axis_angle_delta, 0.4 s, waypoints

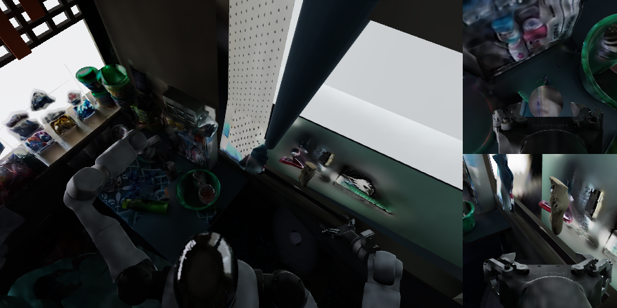R 299 -462 294, 75 31 -58, 38 -92 0, 102. L 618 304 133, 17 -29 -94, -86 -50 0, 85. Camera -83 -44 1375, 53 0 -85, 4 -100 2

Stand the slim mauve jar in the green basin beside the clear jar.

left position: 0.0 -0.1 -2.6; rotation: -0.19 0.74 -0.65 0.1; gripper: 8.4
